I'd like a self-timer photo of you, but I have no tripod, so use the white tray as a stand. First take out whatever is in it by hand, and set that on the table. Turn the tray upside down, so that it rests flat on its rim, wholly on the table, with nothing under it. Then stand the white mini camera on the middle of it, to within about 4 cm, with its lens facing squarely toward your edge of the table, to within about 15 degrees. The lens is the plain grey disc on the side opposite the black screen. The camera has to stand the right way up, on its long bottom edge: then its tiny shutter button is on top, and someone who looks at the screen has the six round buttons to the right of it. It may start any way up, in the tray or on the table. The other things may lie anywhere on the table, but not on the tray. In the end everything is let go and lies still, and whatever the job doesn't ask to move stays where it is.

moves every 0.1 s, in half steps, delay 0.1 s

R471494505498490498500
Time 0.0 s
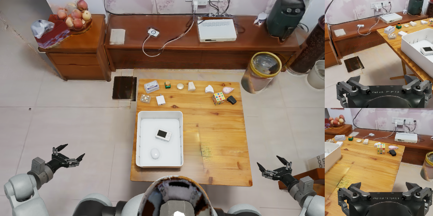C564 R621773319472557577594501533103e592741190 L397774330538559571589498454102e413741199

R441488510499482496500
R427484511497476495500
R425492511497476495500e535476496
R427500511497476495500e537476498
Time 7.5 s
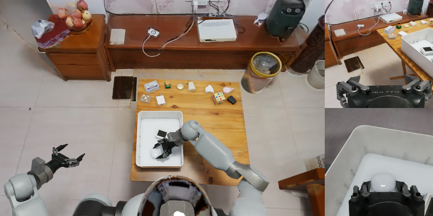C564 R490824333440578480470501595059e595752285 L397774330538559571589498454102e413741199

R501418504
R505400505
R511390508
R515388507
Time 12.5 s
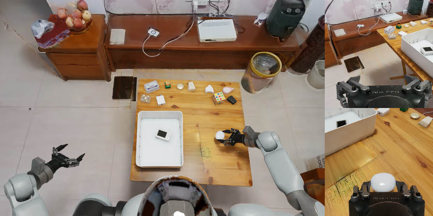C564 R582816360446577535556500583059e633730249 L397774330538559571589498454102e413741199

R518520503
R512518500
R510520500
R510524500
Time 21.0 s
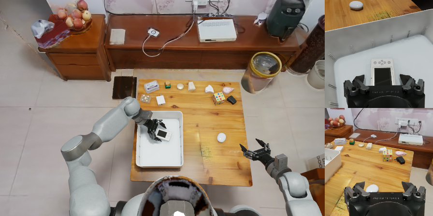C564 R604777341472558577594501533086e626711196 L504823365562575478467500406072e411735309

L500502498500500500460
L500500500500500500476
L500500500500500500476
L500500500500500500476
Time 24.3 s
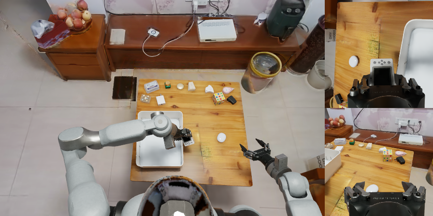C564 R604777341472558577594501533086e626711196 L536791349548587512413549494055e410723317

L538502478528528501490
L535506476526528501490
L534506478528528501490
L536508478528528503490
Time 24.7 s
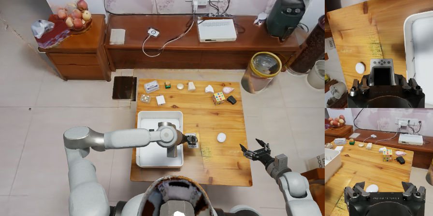C564 R604777341472558577594501533086e626711196 L543792345550584521414546522055e414724319

L537508476528528503490
L534510480528528501490e518514501
L533514477526528503490e516514499
L533516475526528503490
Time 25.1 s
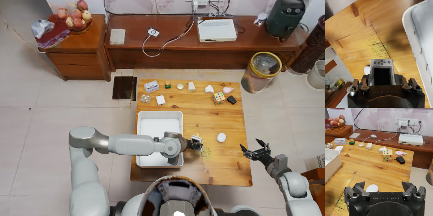C564 R604777341472558577594501533086e626711196 L549795342553580528420536548055e418725320

L534516480528528503490
L528520483528526503490
L529520485528526503490
L527524485528526503490
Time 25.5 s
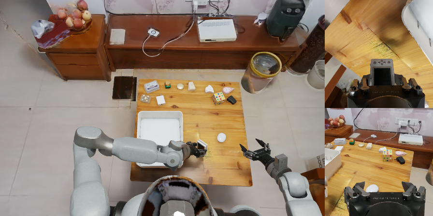C564 R604777341472558577594501533086e626711196 L556798338558574534431522569055e422726321

L529524487528526503490
L524528488528526503490
L524526490528526503490
L523536488520520504490
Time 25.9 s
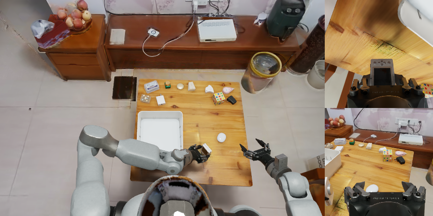C564 R604777341472558577594501533086e626711196 L561803335564568537446505584055e426727322

L522538490512512502490
L518536493508506501490e520526489
L511522496e508522489
L507518497
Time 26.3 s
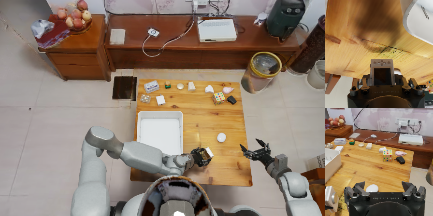C564 R604777341472558577594501533086e626711196 L565810332565566537452499587055e430729322

L510516502
L508520499
L506518499
L504514499
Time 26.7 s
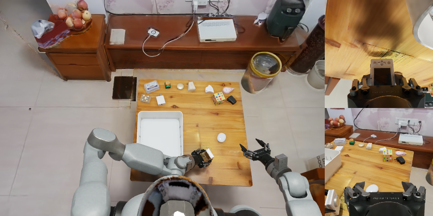C564 R604777341472558577594501533086e626711196 L566813332565566537451499587055e431731321

L504508499
L502506498
L502508498e498514489
L502510498e498516487
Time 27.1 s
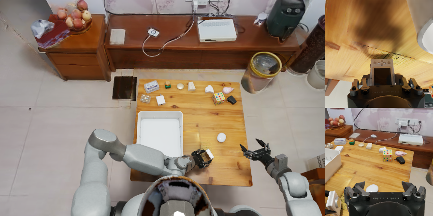C564 R604777341472558577594501533086e626711196 L566815332566566537452499588055e432732320

L502510502
L501506506
L501502504502500500528
L504498501502502500528
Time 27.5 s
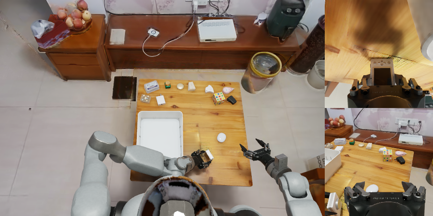C564 R604777341472558577594501533086e626711196 L566816332565566537451499587058e432734319

L504498501500502500522
L502500500500500500507
hold
hold
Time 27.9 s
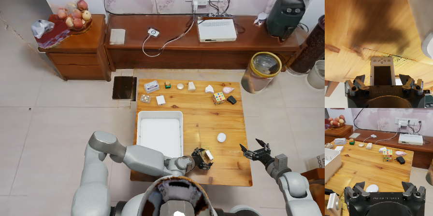C564 R604777341472558577594501533086e626711196 L566816332565566537452499588081e431734319

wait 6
L491486496
L481474491
L476452486
L477434484
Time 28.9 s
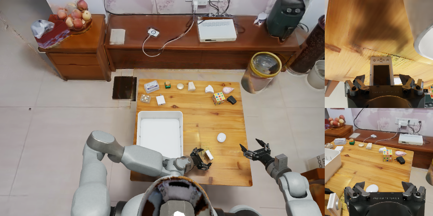C564 R604777341472558577594501533086e626711196 L563812331565567537451498587081e428732319

L486424489
L491422496
L485442505493488503496
L476462512488474510500e502518488
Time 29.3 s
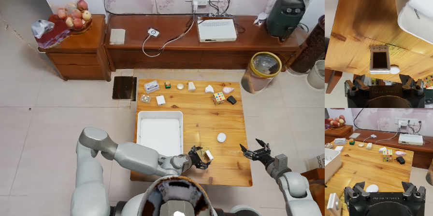C564 R604777341472558577594501533086e626711196 L558799331562568539447499585080e425729320

L478474510486470512492e513530484
L477480512484470509494
L474484518486470510491
L472486519486468512494
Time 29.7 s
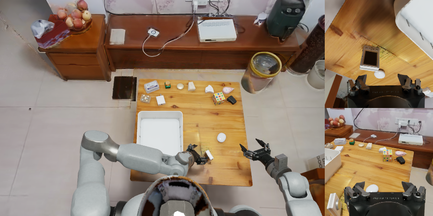C564 R604777341472558577594501533086e626711196 L552796335545578543429502570072e428733319

L474486518486470512492
L471486523488470512494
L469488525486468512491
L471488523486468512494
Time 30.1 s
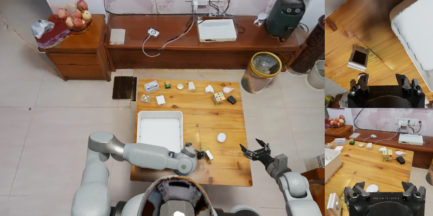C564 R604777341472558577594501533086e626711196 L545794339527587542414501552062e435732321

L471490525488466512492e539448546
L471490525486466512494e540386580
L465488536489468514492
L463492538491470515494
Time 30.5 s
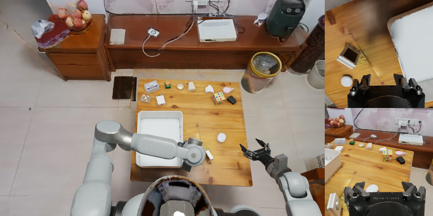C564 R604777341472558577594501533086e626711196 L539792343509593536404498529053e443720329

L464502532487470514493e536410537
L468502533489470514495e534422528
L481500529496480509500
L486508520497490506500
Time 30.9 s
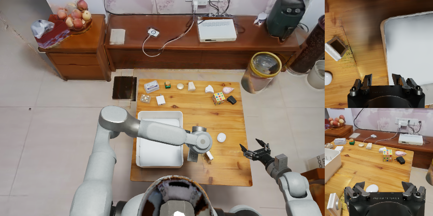C564 R604777341472558577594501533086e626711196 L534792347494596528401491510047e449705336

L485512514497492504500e508464510
L487512514497492504500e510452512
L489506516
L490508512500496502500
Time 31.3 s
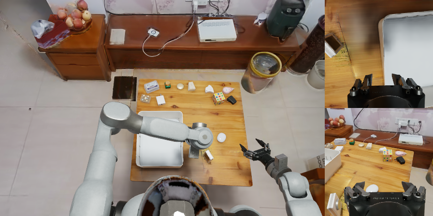C564 R604777341472558577594501533086e626711196 L531795349491596526401489506046e451699337

L490508508498496502500e509466506
L490508508498494502500e513456508
L491502517
L492506511500498502500
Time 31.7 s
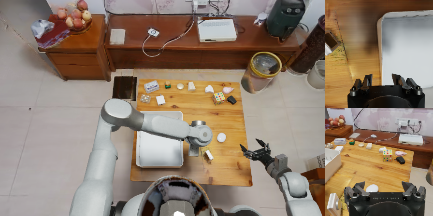C564 R604777341472558577594501533086e626711196 L530796351489596524401488503046e452695338

L495504505
L497502504e509476504
Le509476504
L499496506
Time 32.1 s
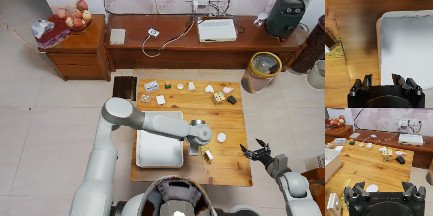C564 R604777341472558577594501533086e626711196 L529797351488597523401487503046e453693338

hold
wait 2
L496530509
L495558515
L489560514502498500500
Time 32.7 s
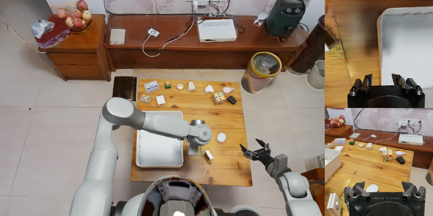C564 R604777341472558577594501533086e626711196 L529802353489597524401488503046e454694338

L494548513
L496546511
L494538511
L494526509
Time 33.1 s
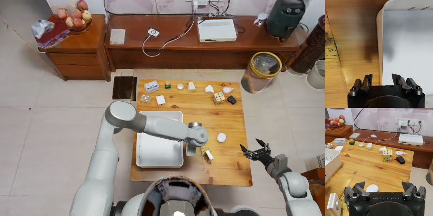C564 R604777341472558577594501533086e626711196 L528811355489596524401488502046e454699337

L499512506500500500460
L500506502500500502460
L500502500500500500466
L498502498500500500485
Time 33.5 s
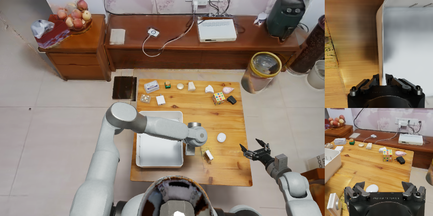C564 R604777341472558577594501533086e626711196 L528813356488596525401488502003e455700337

hold
hold
hold
L499466504501496484498
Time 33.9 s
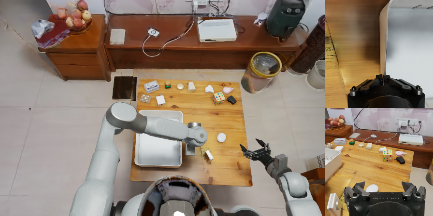C564 R604777341472558577594501533086e626711196 L528813356489596525401488501003e451699337

L498432510500490467498
L501410516501488462498
L509408506503490462498
L509410504505490462498e394500477
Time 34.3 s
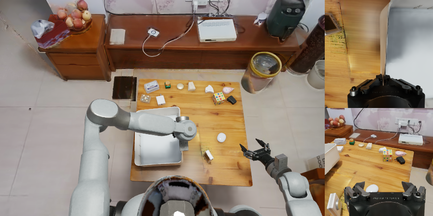C564 R604777341472558577594501533086e626711196 L527798358510596525401512493003e434696335

L507412507505490460498e394510469
L507422507505490460498
L505428507507490463498
L507434507509490463498
